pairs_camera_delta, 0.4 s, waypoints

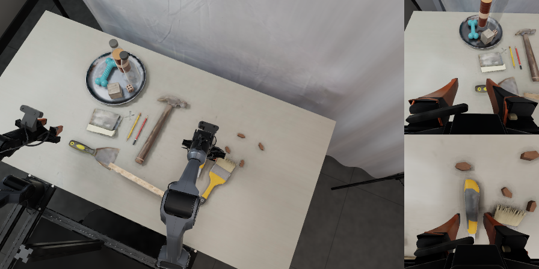R 8 71 1234, 2 25 97, 94 32 -10, 52. L -540 -33 1139, 24 -29 93, 92 38 -12, 60. Camera 1242, 0 -29 -96

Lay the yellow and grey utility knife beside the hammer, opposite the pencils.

R: position x=+0 y=+6 z=+27 rotation rx=+0.4 ry=-0.1 rz=+0.0 grip=-40 | L: position x=+0 y=+0 z=+0 grip=+1
